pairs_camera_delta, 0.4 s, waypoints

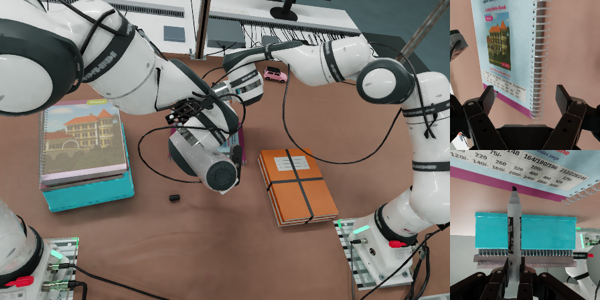R -194 -108 981, -89 44 -11, 43 76 -48, 16. L -74 24 952, -18 -9 98, -9 99 8, 79. Camera 865, 18 -60 -78

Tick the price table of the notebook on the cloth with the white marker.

R: position x=+1 y=+1 z=+0 rotation rx=-0.1 ry=+0.2 rz=-0.2 grip=-16 | L: position x=+21 y=+0 z=+32 rotation rx=+2.6 ry=+1.6 rz=+1.4 grip=-1
